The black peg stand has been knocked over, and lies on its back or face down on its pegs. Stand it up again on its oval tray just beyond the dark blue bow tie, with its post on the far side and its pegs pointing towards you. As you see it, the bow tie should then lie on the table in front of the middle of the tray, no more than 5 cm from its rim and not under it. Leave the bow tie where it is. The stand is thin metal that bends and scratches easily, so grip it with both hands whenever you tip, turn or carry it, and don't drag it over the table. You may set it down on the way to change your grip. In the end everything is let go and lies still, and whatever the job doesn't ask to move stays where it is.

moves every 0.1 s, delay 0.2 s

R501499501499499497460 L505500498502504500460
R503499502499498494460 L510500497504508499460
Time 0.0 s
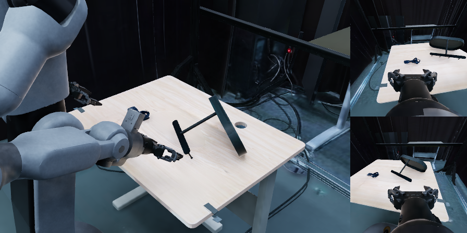C532 R499671478551558563577502436103e409595363 L429672560568558544554501416102e303593486

R504499504498497490460 L516501495507513499460
R504499504497496488467 L518503494510515499463e495503532
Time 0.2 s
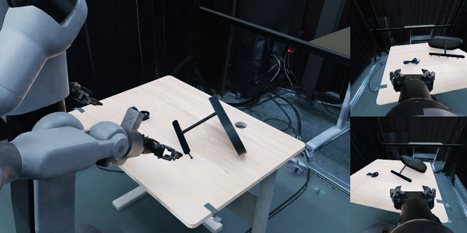C532 R499670478552557563577499437083e410595363 L430672560570557543551502414083e303593488

R503498506498495488478e512502496 L518503494511515499475
R505498505498495488489e512502496 L517504494511515499486
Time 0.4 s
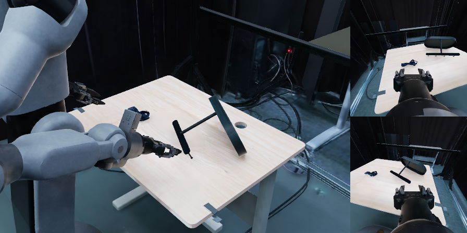C532 R501670479556554563578491439057e410595362 L434671559575554539542507409056e302594493

R505499505497496488500 L518502494512514499500
R505498505497496488500 L518503494512513499500
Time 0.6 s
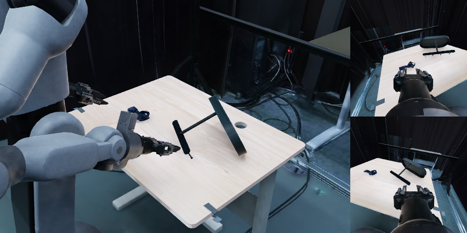C532 R502669480558550565579483441042e412595362 L438672558580550535532515406039e302595500

R505497505498495488500 L518502493512513499500
R506497504498496488500 L517502495513513499500
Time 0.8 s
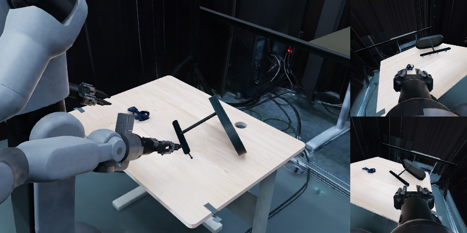C532 R503668481561546565579475444041e414596362 L442671557583546531522523405037e302596504

R506498505497496488500 L518502495514513498500
R506498506497496488500 L518503495514512498500
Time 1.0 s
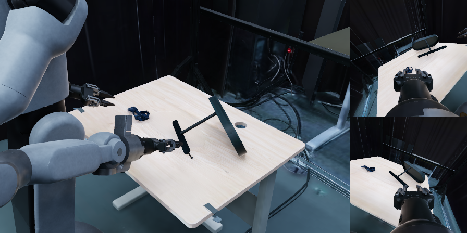C532 R504667482562541567578467447041e415597362 L446671555587542527514532406037e303598509

R507498505498496488500 L517503495514511498500
R507498505498495488500 L517502495514511498500
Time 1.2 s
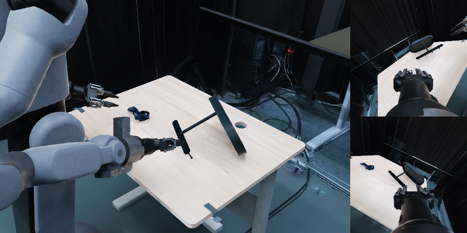C532 R505666483564537568576459450041e417598362 L450671554590538523505542409037e305599512

R507498505497495488500 L517503496514511498500
R508497505497496487500 L517502496515511498500
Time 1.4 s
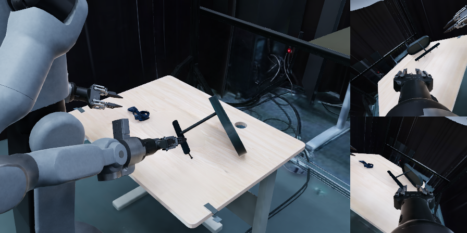C532 R506666485565532569574451453041e418599362 L454671553592534519499551414037e307601516

R508497505497496487500 L517502496515510498500
R508499505497496488500 L518502496515510497500
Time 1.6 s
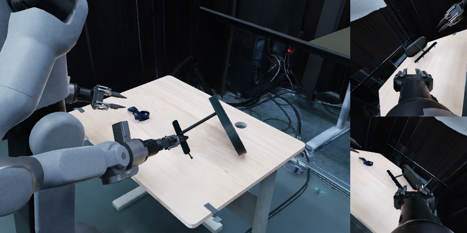C532 R508665486565527571570444457041e421600362 L458671552594530515493560420037e309603519

R508498505498496488500 L518502495515510497500
R508498506498496488500 L517503496515510498500
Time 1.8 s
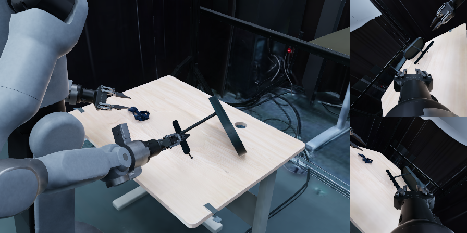C532 R510664487566523572566436460041e422601363 L462670551596527511489569429037e311605521

R509499506497496488500 L517502495515510497500
R509498506497495488500 L518501496515510497500
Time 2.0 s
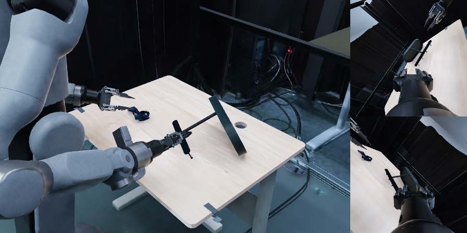C532 R511663488565518574561430463041e425603364 L465670549597523506485577438037e314608524

R509499506498495487500 L517503496515509497500
R510499505498496487500 L518502497516509497500
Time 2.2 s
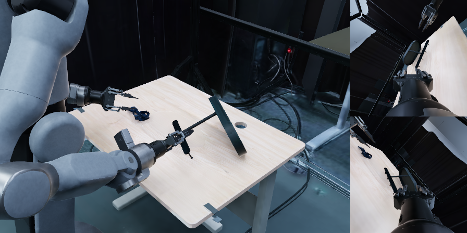C532 R513663489564514575556424466041e427604365 L469670548598520501483584448037e317609527

R510501506497496488500 L518503495515509497500
R510500506497496488500 L519501495515509496500
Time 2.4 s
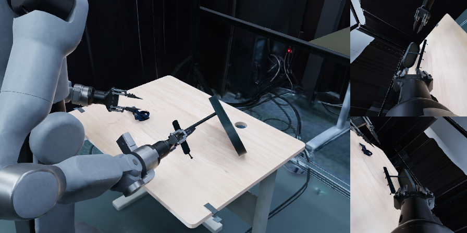C532 R514662490563509577549419469041e430606365 L473670547598518497482590460037e321611529

R510500507497496487500 L518502495516509497500
R510500507497496487500 L518503495516509497500
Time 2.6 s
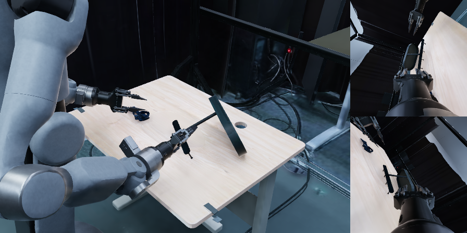C532 R516662492561505579543414472041e432607366 L477670546598516492483594472037e324613532

R511501507498496488500 L519502495515509497500
R511501507498495488500 L519503495515509497500
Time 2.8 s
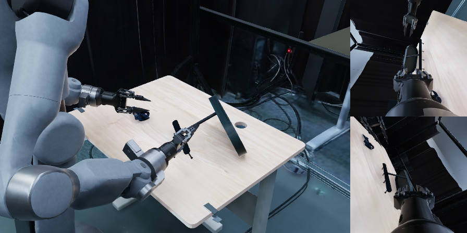C532 R518661493559501581535410475041e435609368 L480670544598514487484597485037e328615535

R511502508497495488500 L520501494516509496500
R511502508497496487500 L519502495516508497500
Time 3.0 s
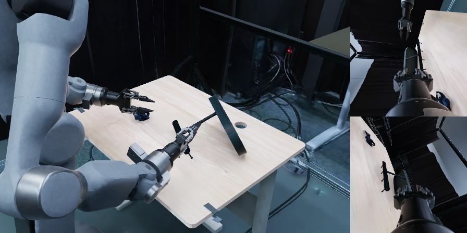C532 R520661495556497582527407477041e439611369 L484670543597514482485599497037e332616538

R511503508497496487500 L519503495515508497500
R512505508497496488500 L520502495515509497500
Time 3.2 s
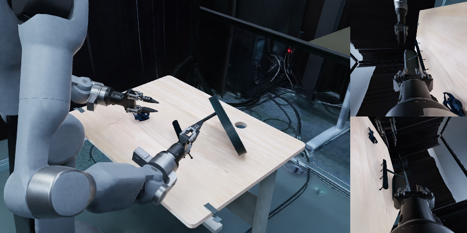C532 R522661496553493584519404480041e442612371 L488670542596513477489599510037e336617541

R513504509497496488500 L520503495516509497500
R513504510497496487500 L520502495517508497500
